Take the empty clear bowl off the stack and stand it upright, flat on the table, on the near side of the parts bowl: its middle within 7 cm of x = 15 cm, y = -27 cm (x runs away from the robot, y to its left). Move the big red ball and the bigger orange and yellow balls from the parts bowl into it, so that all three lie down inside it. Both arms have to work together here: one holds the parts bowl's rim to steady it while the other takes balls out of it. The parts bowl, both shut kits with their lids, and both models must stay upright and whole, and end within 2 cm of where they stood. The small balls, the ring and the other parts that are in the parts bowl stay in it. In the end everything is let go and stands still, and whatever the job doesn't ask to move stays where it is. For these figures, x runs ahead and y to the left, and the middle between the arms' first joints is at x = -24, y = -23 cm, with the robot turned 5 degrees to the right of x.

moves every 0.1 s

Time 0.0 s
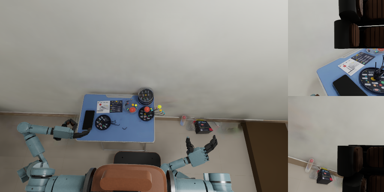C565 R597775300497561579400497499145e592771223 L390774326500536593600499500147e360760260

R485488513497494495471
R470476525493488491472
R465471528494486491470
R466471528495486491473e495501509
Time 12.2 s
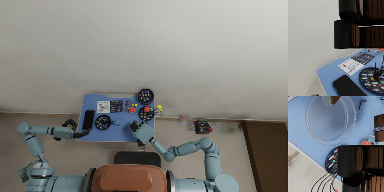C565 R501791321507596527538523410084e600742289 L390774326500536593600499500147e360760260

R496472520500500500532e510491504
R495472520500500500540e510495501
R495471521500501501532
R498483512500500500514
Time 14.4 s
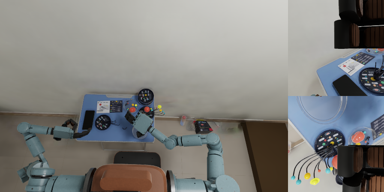C565 R501782331523593527552512416136e606733292 L390774326500536593600499500147e360760260

R507498505499490488500e509484506
R507495503500489488500e508485505
R506492500500489491500e508486504
R504491499500491493500e507488503
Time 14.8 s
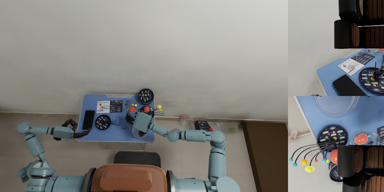C565 R504780332534589532567501425136e610727294 L390774326500536593600499500147e360760260

R503493500500493495500e505491502
R502495499499495498500e504494501
R502498500e502498500
hold
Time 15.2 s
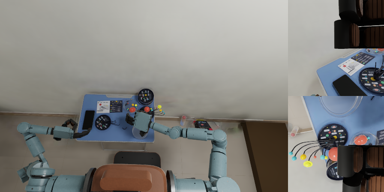C565 R505779331534588533571498430136e611725295 L390774326500536593600499500147e360760260

hold
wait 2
R500502502e498499501
R501506509501499496500e496500501
R503511517503497492500e492501502
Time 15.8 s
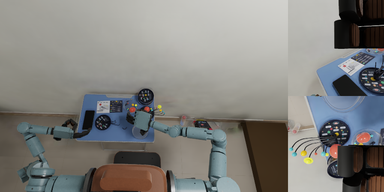C565 R506781335538586535572496431136e610725295 L390774326500536593600499500147e360760260

R505515521502497491500e490501502
R508517528503495489500e487502502
R508518529502494489500e485503502
R510517530502494488500e482502502
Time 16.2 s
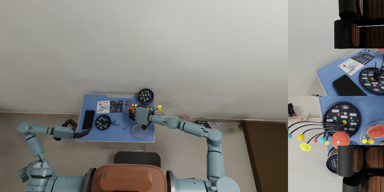C565 R510788347549576542576486437136e604726296 L390774326500536593600499500147e360760260

R511515528500494489500e481501503
R512511527500492489500e481501502
R513509523498493491500e481502501
R513507520498494494500e483502500
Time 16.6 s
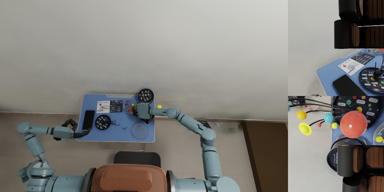C565 R516793357555569547580473446136e596726297 L390774326500536593600499500147e360760260

R510504514498493496500e484502500
R510503510497494496500e485501499
R507501506497495498500e487501499
R504500504498496499500e492501499
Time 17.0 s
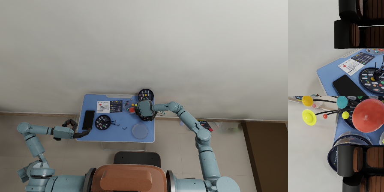C565 R519793361554568550583468455136e591727297 L390774326500536593600499500147e360760260

R503500502e496501500
Re501501500
hold
hold
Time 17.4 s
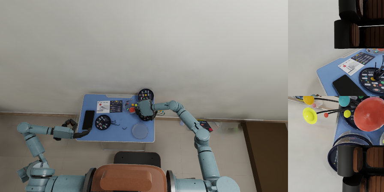C565 R520793362553569550583467456136e589727297 L390774326500536593600499500147e360760260

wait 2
R501502500
R501502500
R500502500
R501502500
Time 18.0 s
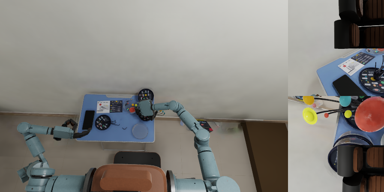C565 R520794362553568550583467456136e589727297 L390774326500536593600499500147e360760260

R501503500
R500503501499499500500e493505497
R500502500e492505497
R500502500
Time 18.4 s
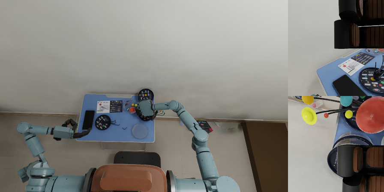C565 R520795362553569549584467457136e587729296 L390774326500536593600499500147e360760260

R500502500
R501502500
R501502501
R501502501499499500500
